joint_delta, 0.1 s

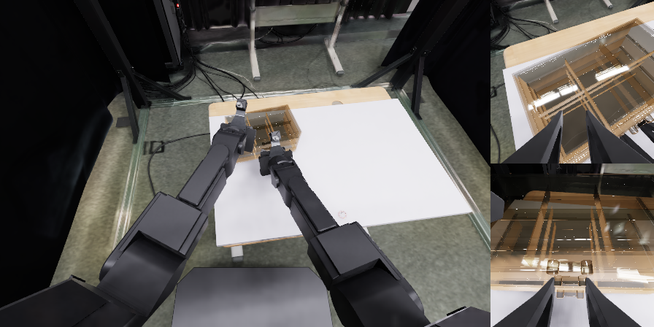R joints -13 -3 19 -59 -3 -4 12, 621 -51 78, 84 22 -50, 25 -97 0, 32. L joints 21 2 -26 66 8 9 -36, 653 30 139, 73 -20 -66, -27 -96 1, 25. Torso joints 80. Base. Camera 218 24 689, 50 0 -86, 0 -100 0

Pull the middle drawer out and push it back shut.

R525503501470502494507493 L499499499494498501501501 B500500500
